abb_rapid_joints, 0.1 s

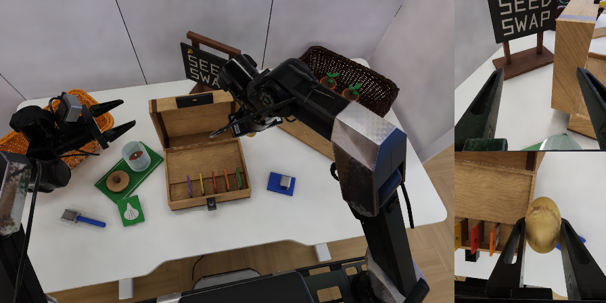R joints 33 130 -123 65 -9 23, 391 -110 189, 35 4 -94, 14 -99 2, 31. L joints 2 135 -64 -62 -67 7, 483 180 190, 39 -92 -6, -92 -39 0, 70. Camera 45 7 757, 46 -9 -89, -18 -98 0
T_ROB_R: MoveAbsJ [33.3,130.0,-123.2,65.5,-8.5,23.1], vmax, fine, tool0;
T_ROB_R: g_MoveTo 31.2;
T_ROB_L: MoveAbsJ [1.5,135.0,-64.0,-62.0,-66.9,7.3], vmax, fine, tool0;
T_ROB_L: g_MoveTo 70.4;

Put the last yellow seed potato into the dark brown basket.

T_ROB_R: MoveAbsJ [29.6,130.1,-124.5,67.0,-7.9,21.8], vmax, fine, tool0;
T_ROB_R: g_MoveTo 0.2;
T_ROB_L: g_MoveTo 70.8;
